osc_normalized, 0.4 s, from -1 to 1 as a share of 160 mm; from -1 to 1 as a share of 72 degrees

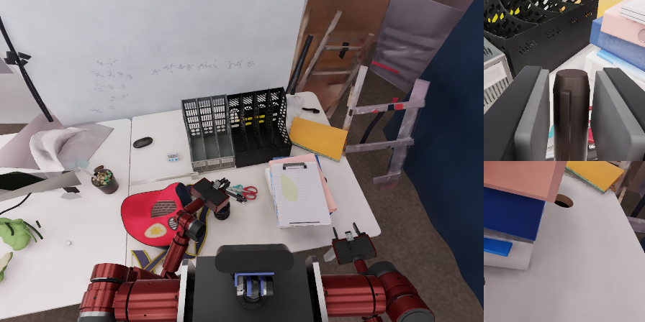R 291 -438 161, 94 0 -35, 11 -95 30, 78. L 494 86 230, 71 -60 -36, -64 -76 0, 18. Camera -82 33 1311, 54 -2 -84, -3 -100 1

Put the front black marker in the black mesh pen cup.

[0.000, 0.000, 0.000, 0.000, 0.000, 0.000, -0.99, -0.077, 0.065, -0.316, 0.000, 0.000, 0.000, 0.85]
